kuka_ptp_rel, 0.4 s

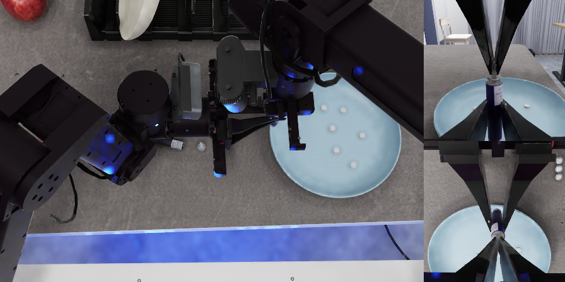R joints 38 106 93 -75 1 -53, 278 -88 133, 0 0 -100, 100 2 0, 3. L joints -38 127 46 80 50 2, 277 -79 88, 4 -100 -1, -100 -4 1, 12. Camera 2 23 845, 30 -2 -95, -1 -100 2

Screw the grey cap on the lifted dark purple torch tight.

R: PTP_REL {A1 -0.10, A2 0.18, A3 -0.12, A4 0.30, A5 0.04, A6 34.00}
R: GRIP(0.0)
L: PTP_REL {A1 -0.04, A2 0.14, A3 -0.17, A4 0.25, A5 -0.08, A6 0.00}
L: GRIP(0.0)
